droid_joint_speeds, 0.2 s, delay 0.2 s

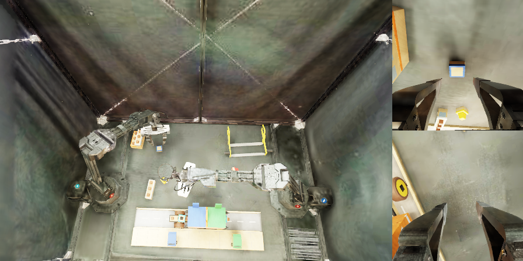R joints -2 30 -25 -4 76 11, 31 66 135, 8 16 -98, 98 -22 4, 39. L joints 55 16 15 -12 70 -39, 266 232 59, -26 -4 -96, 16 -99 0, 50. Camera -224 7 1240, 44 1 -90, 3 -100 0

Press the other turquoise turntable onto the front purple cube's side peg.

[0.23, 0.21, -0.36, 0.01, 0.20, -0.08, 0.28, 0.00, 0.00, 0.00, 0.00, 0.00, 0.00, 0.08]
